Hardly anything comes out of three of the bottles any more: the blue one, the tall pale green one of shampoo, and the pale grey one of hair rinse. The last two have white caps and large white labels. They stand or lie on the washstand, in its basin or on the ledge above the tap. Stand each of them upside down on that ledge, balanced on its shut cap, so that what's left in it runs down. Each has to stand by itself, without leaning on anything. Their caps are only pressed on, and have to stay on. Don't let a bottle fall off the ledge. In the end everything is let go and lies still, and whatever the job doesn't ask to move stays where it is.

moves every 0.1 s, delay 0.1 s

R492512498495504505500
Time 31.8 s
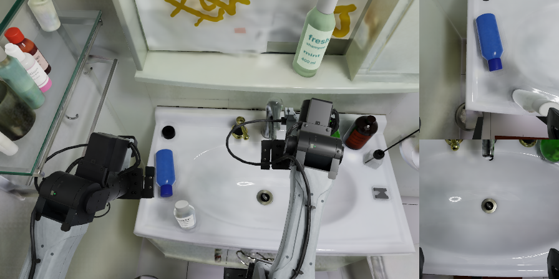C559 R548659329502591542600501494098 L453655316503587549600500494098

R484524496491508510500
R478532494487512515500
R475533493486514517500
R472531493486515518500
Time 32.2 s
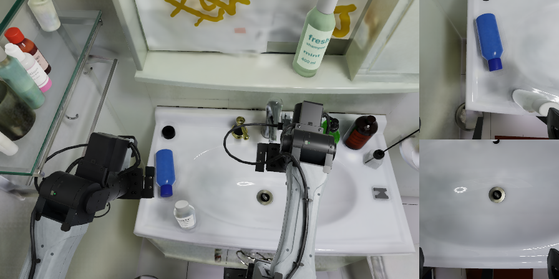C559 R545667327497595532599508486098 L453655316503587549600500494098

R470529493486516518500
R469528493486516518500
R470527493485516518500
R470524493485516518500
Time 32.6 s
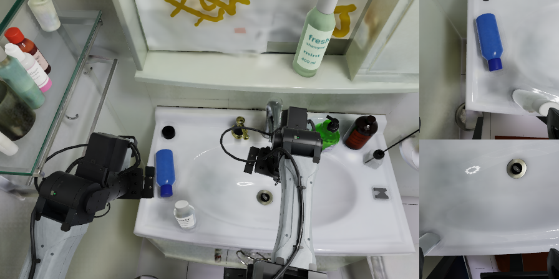C559 R536678324484597516592521468098 L453655316503587549600500494098

R470523493484515518500
R469521492484515518500
R469520492484515518500
R469517492484515518500
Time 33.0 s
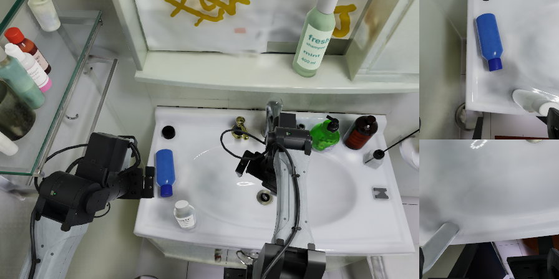C559 R529687321470595502583527450098 L453655316503587549600500494098

R469516493484515518500
R469515493484515518500
R468514493484515518500
R469513494484515518500
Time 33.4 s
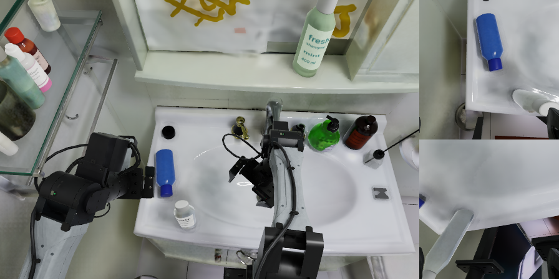C559 R521694318455589491570528434098 L453655316503587549600500494098

R470512494483514518500
R471511495483514519500
R472510496483514519500
R474508496483514518500
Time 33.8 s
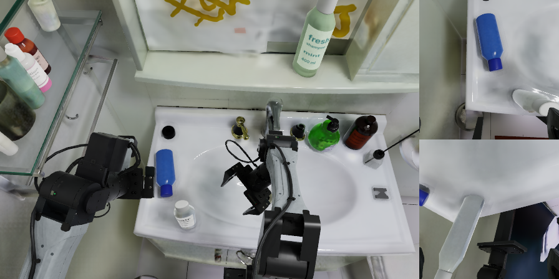C559 R514699315440578482556524420098 L453655316503587549600500494098

R476507497483513518500
R478506498483514518500
R479505500484514518500
R479504501484515517500
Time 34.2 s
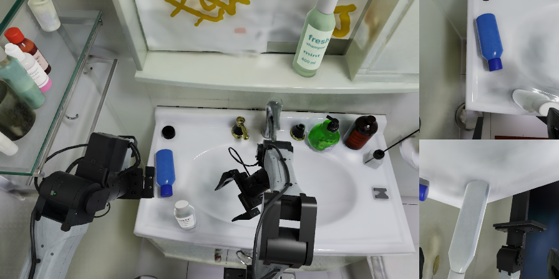C559 R508704312427563476542515411098 L453655316503587549600500494098

R480504502484515517500
R485500503488512513500
R486498504491510510500
R487498505495508508500
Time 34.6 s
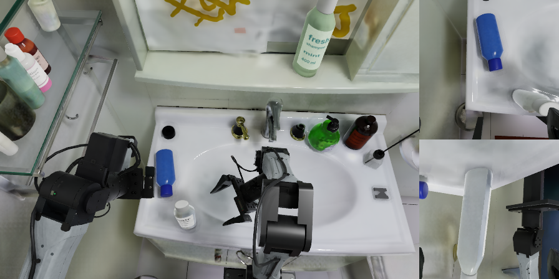C559 R503706311417551476531507405098 L453655316503587549600500494098

R487499503494507508500
R487499501494506507500
R486499501494505507500
R487499501494505506500
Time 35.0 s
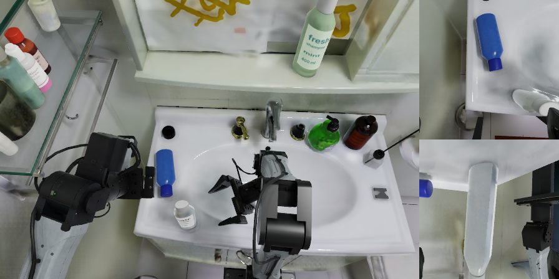C559 R501707311414546478526503404098 L453655316503587549600500494098

R488499501494505506500
R491498502496504505500
R493497502497504504500
R494497503499503504500
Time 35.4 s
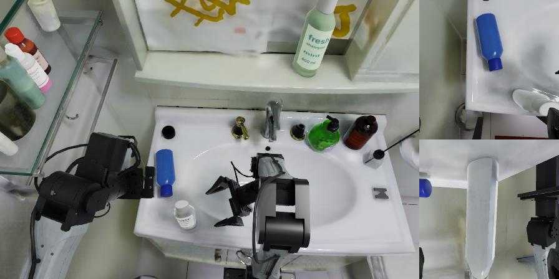C559 R499707311412543479523500403098 L453655316503587549600500494098

R495497502499502503500
R496496503500501503500
R496497502
R497497502
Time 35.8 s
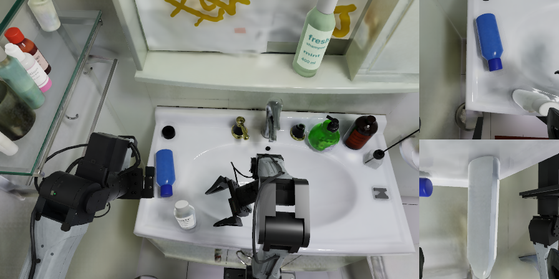C559 R498707311411542480522500402098 L453655316503587549600500494098

R498498502
R499499502
hold
hold
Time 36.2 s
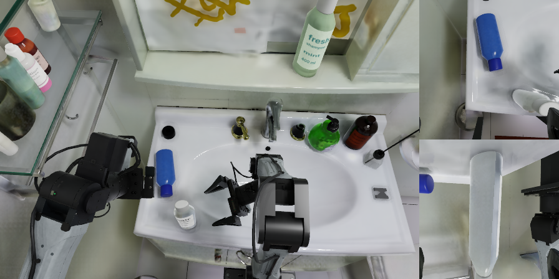C559 R497706311411540480522500402098 L453655316503587549600500494098

hold
hold
R493499500499500502475
R485499500499501505475
R476502498498502505487
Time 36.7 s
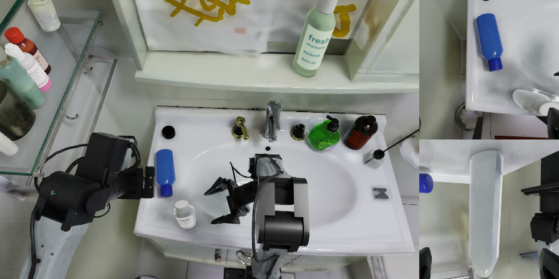C559 R496707311410540480522501403080 L453655316503587549600500494098

R471504494496502504500
R470501490494503503500
R471496490493503502500
R482493492492504501500
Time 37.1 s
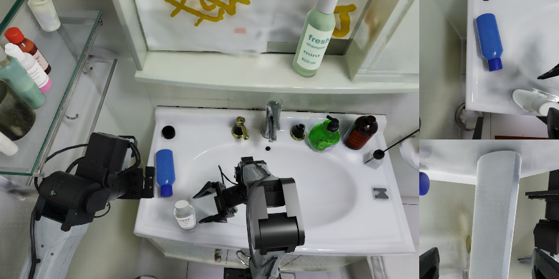C559 R487710311409537480524507403074 L453655316503587549600500494098

R484493491491504501500
R486495492493503501500
R485494490494502501500
R491494492494502501500
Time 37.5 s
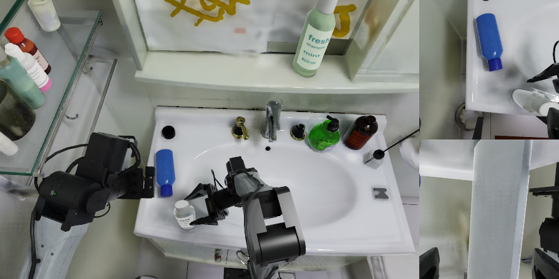C559 R480710309409535480523505403074 L453655316503587549600500494098

R493494493494502501500
R493494494496502501500
R492494493497501501500
R493494493497501501500
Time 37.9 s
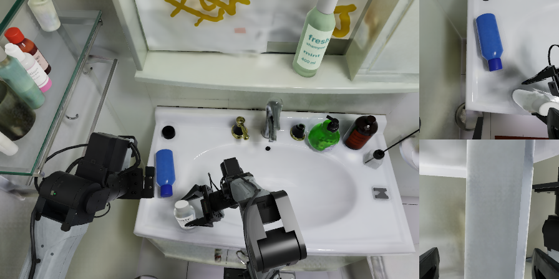C559 R477709308408534480522502402074 L453655316503587549600500494098

R493494493497501501500
R493495493498501501500
R496495494
R499495495497501500500
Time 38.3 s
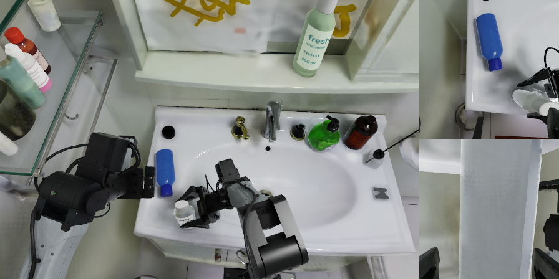C559 R474709307408533480522501402074 L453655316503587549600500494098

R501496497
R501496497
R501496497
R501496497
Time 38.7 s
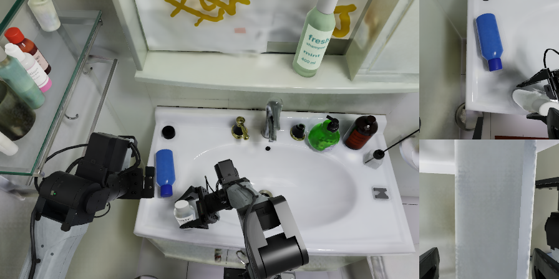C559 R474709307408533480521500402074 L453655316503587549600500494098

R501497497
R501498498
hold
hold
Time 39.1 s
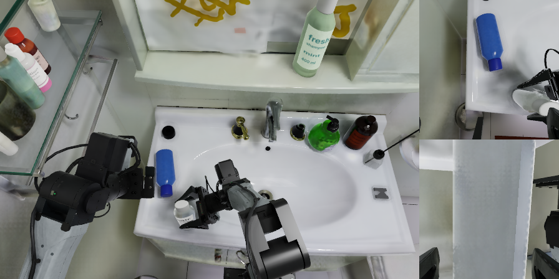C559 R474708307408533480521500402074 L453655316503587549600500494098

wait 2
R500500500500501500494
R500500500500500501494
R500500501500500500488
R500500502501500500488
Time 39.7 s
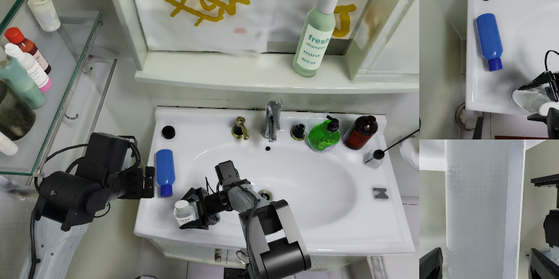C559 R474708306408532480521499402064 L453655316503587549600500494098

R500500502501500500488
R500500502501500500488
R500500502501500500488
R500500502500500500488
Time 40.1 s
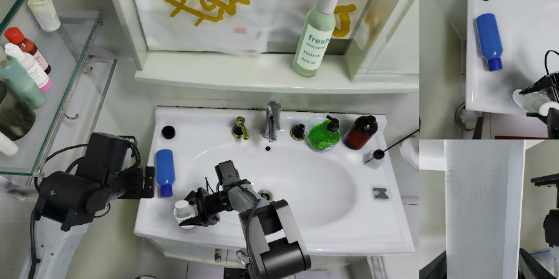C559 R474708306408532480521499402046 L453655316503587549600500494098

R500500502500500500488
R499500502501500500488
R499500502501500500494
R500500502500500500494
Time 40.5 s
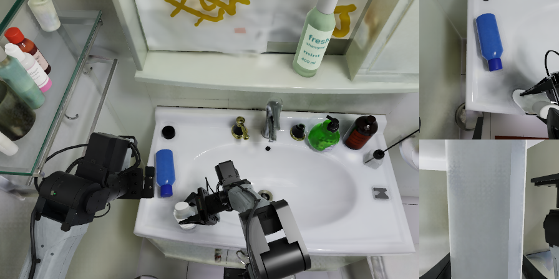C559 R474708306408532480521499402041 L453655316503587549600500494098

R500489503501500500494
R500478503502500499504
R501468510511501497500
R502460517521501496500
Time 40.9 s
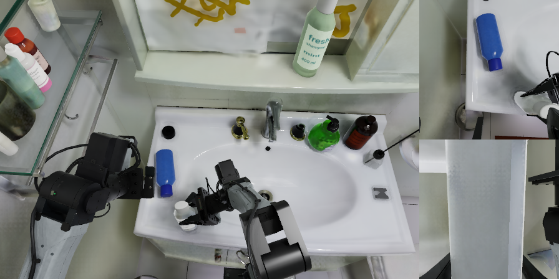C559 R475705306409536479521496402041 L453655316503587549600500494098

R505463520526501493500
R508471521527501491500
R511478521527502489500
R513480522528502488500
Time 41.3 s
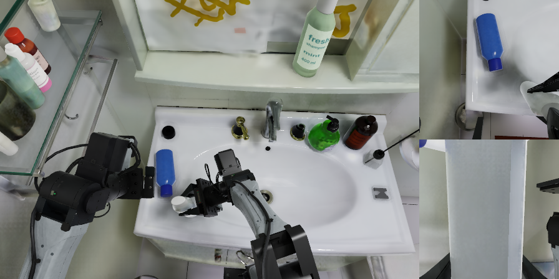C559 R477696311413547488521516404041 L453655316503587549600500494098

R515478523528503488500
R516477524528503487500
R518475524528503487500
R519474525529503486500
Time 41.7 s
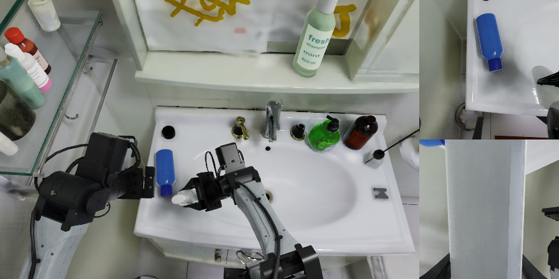C559 R481691316420559502524535409041 L453655316503587549600500494098

R520473525529503486500
R521471525529503486500
R522469524528504485500
R523467524529504485500
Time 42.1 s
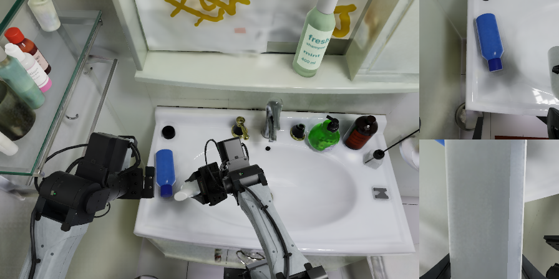C559 R486684322428567518528552420041 L453655316503587549600500494098

R523465525529504485500
R524463525529504484500
R524462525528504484500
R524460525529504484500
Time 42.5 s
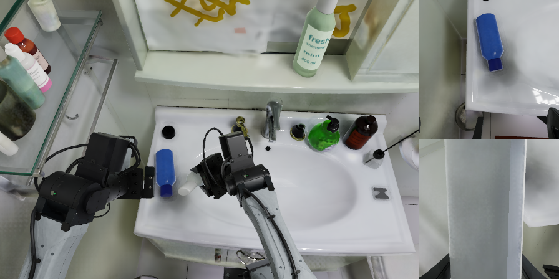C559 R491676328439570536536565433041 L453655316503587549600500494098

R524458526529504484500
R525456526529505483500
R525454527530505483500
R525453528530505483500
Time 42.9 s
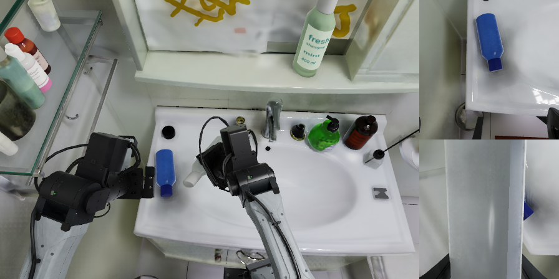C559 R496667334449568552545573448041 L453655316503587549600500494098

R524452528530505483500
R524451527530505483500
R525451527530505482500
R526451527529505482500
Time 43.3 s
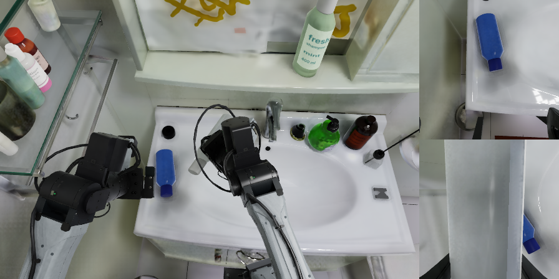C559 R500657342459560569556576467041 L453655316503587549600500494098

R527450528528506482500
R527450528528507482500
R526451530527507481500
R526454530526508481500
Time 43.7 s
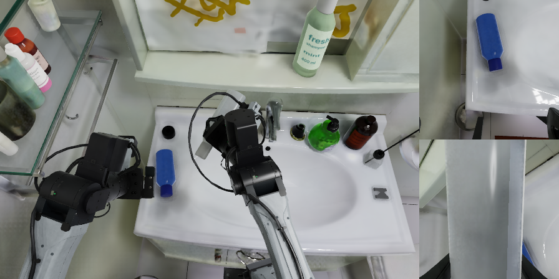C559 R504645351468546583567573486041 L453655316503587549600500494098

R526453530525508481500
R526452529525508481500
R526450529525509481500
R525450528525509481500
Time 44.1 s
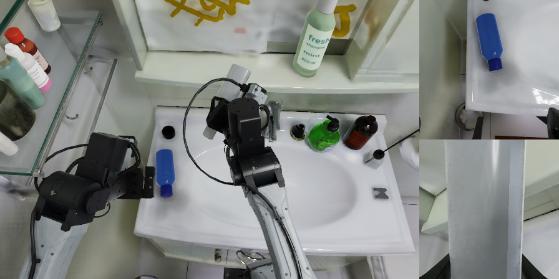C559 R509635361477530593578563500041 L453655316503587549600500494098

R525452527525509481500
R524453527525509482500
R523456526524509482500
R522458525523509482500
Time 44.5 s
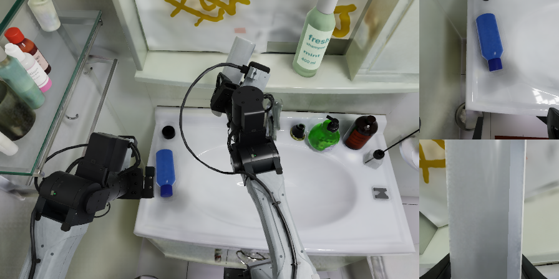C559 R513624371483509598587547510041 L453655316503587549600500494098

R521461524522509481500
R521463523522509481500
R520466522522509481500
R519470522522509481500
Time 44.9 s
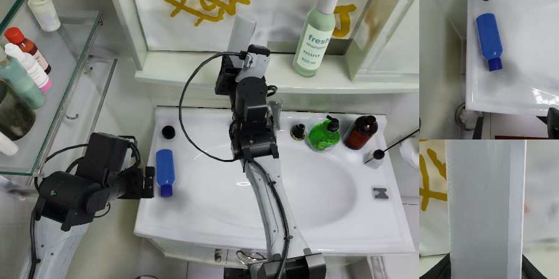C559 R516618380488493599594531514041 L453655316503587549600500494098

R516475521520508483500
R513481519517507485500
R510484516514506488500
R509482509511505491500
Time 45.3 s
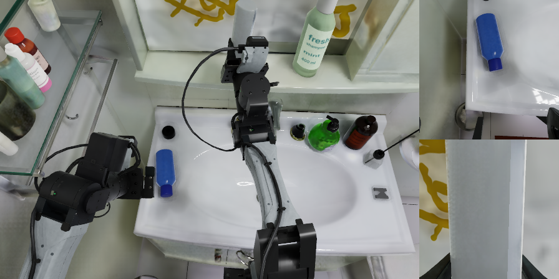C559 R520616390491476597599510512041 L453655316503587549600500494098

R508481505509504494500
R507478503509503497500
R507478503509503498500
R507481503508503499500
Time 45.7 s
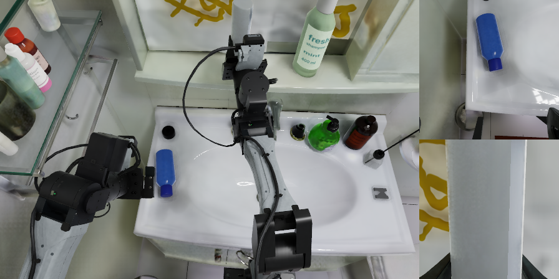C559 R520617393490474596599505511041 L453655316503587549600500494098

R508483503507503499500
R508483503507503499500
R508481502507503500500
R508479499507502500500
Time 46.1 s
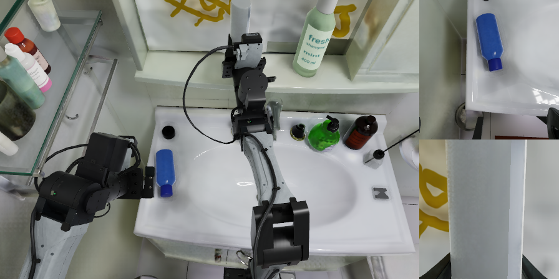C559 R520618396490473596599502511041 L453655316503587549600500494098

R508478496507502501500
R508477495507502501500
R508477495507502501500
R508478495507502501500
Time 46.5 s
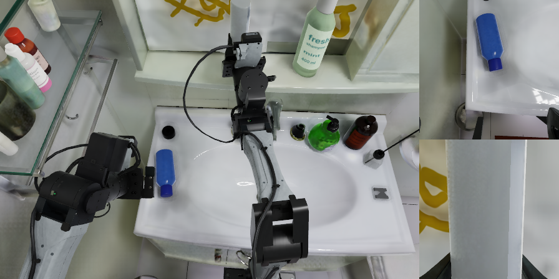C559 R520617396490472595599502511041 L453655316503587549600500494098

R507482495505502501500
R504491497502502501500
R502495498
R502496498
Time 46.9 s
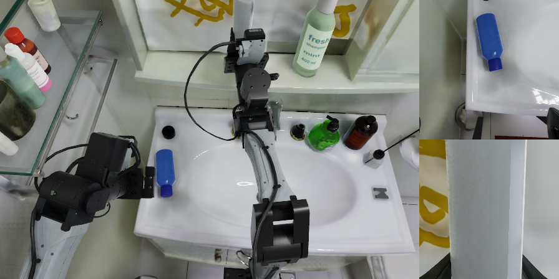C559 R521613396491468594599502510041 L453655316503587549600500494098

R501497498
R501498498
R501498498
R501498498
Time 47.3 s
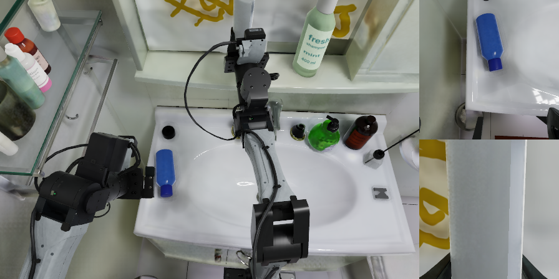C559 R521613396492468594600502510041 L453655316503587549600500494098

R500498498
R500498498
R499498498
R499498498
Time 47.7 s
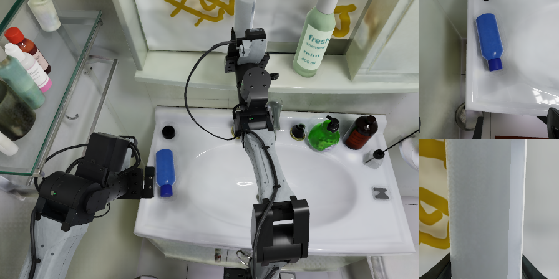C559 R522613396492468594600502509041 L453655316503587549600500494098

R499498498
R499498498
R499498498
R500506503
R500512507500499501500
R500517510
R500524513496499501500
R499532515495499501500
R499536515494499501500
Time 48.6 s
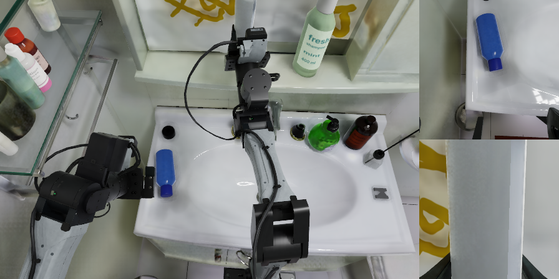C559 R522610395492463593600502509041 L453655316503587549600500494098

R499540516493499501500
R500544517492499500500
R499542516493499500500
R499542516493499500500
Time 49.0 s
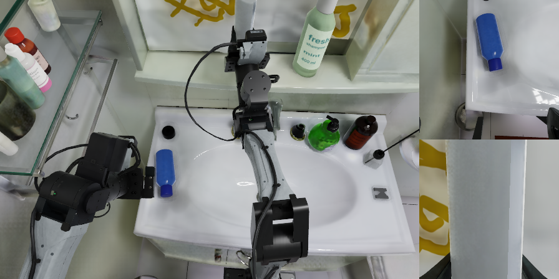C559 R522612395492463593600502509041 L453655316503587549600500494098

R500542515493499500500
R500541515492499500500
R499539515492499500500
R499536515493499500500
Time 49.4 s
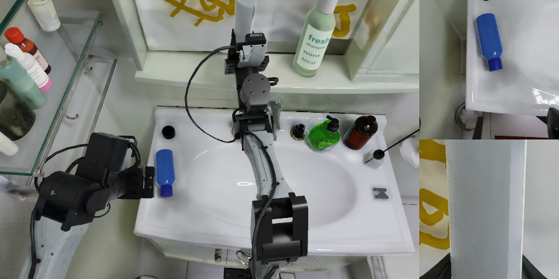C559 R522614395493463593600502509041 L453655316503587549600500494098

R499536514493499500500
R499536515493499501500
R500536515492499500500
R500530513493499500500
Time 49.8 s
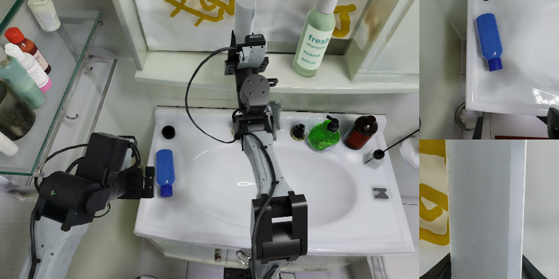C559 R522619397492466594600502509041 L453655316503587549600500494098

R500517507496499500500
R501505501
hold
hold
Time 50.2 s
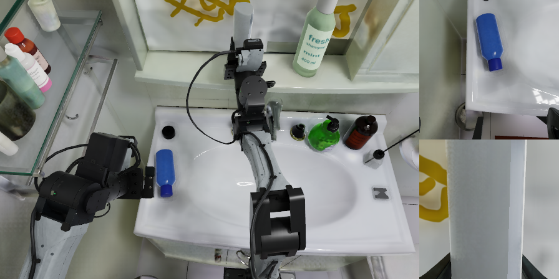C559 R522623399492469595600503509041 L453655316503587549600500494098

hold
hold
hold
hold
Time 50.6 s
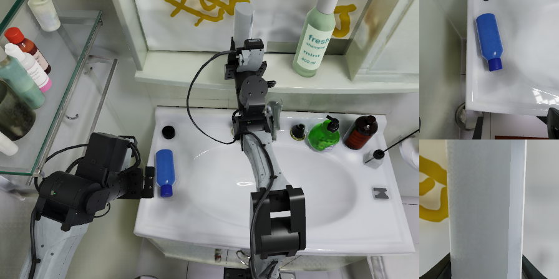C559 R522623399492469595600503509041 L453655316503587549600500494098

R500500499500500500540
R501500499500500500540
R500499499500500500540
R499499499500500500520
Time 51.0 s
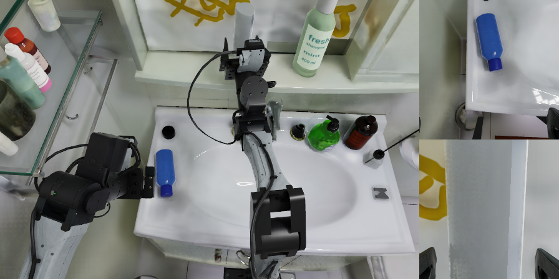C559 R522623399492469595600503509089 L453655316503587549600500494098

R499498499500500500510
R499498499
R499498499
R499498499
R499498499
R499498499
R499498499
R499498499
R499498499
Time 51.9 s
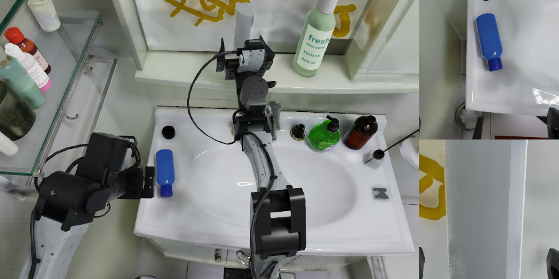C559 R522623399492469595600503509097 L453655316503587549600500494098

R499498500
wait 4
R501498489
R502498478
R505499466
R506500460500501500500
